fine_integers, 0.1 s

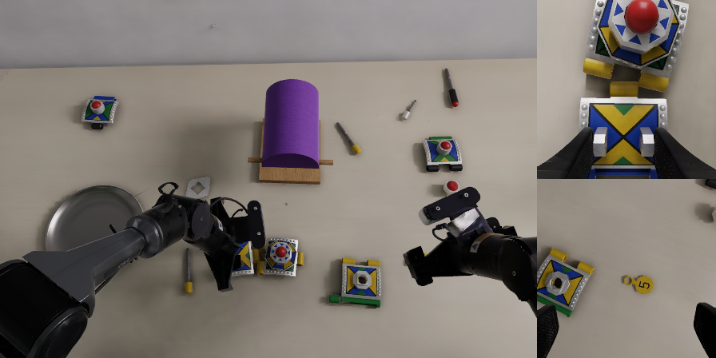R 218 -253 173, 35 14 -93, 37 -93 0, 99. L 244 84 52, 3 -26 -97, -99 -14 0, 42. Camera 10 -1 872, 43 3 -90, 1 -100 -3
21811,-25291,17286,-29648,-5657,-5794,9896,24394,8448,5185,22269,-19366,2946,4187

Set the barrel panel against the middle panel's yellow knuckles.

21797,-25294,17283,-29661,-5637,-5765,9944,24666,8219,5210,21193,-20500,2737,0
